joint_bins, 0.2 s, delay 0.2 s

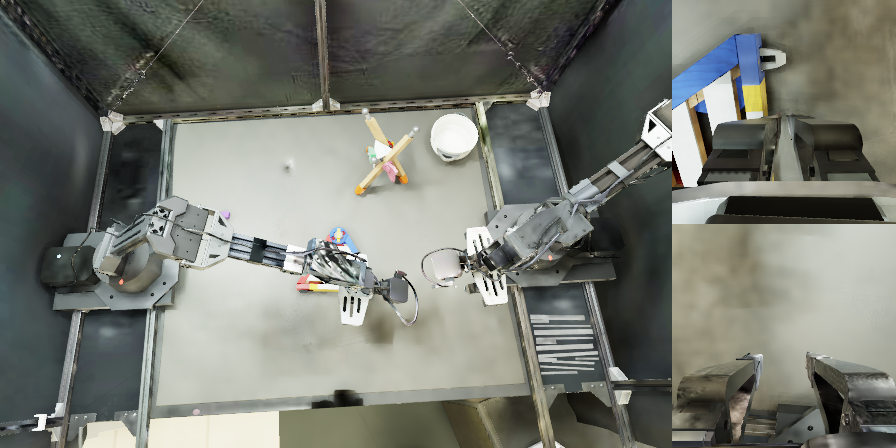R joints 29 -29 51 -6 60 28, -94 -275 126, -2 17 -99, 100 9 0, 33. L joints -12 41 -17 0 69 -2, -97 -31 18, -1 1 -100, -99 13 1, 3. Camera -283 1 1022, 34 -1 -94, -5 -100 -1

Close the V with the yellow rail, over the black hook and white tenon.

128 128 128 128 128 128 133 128 127 128 128 129 128 10
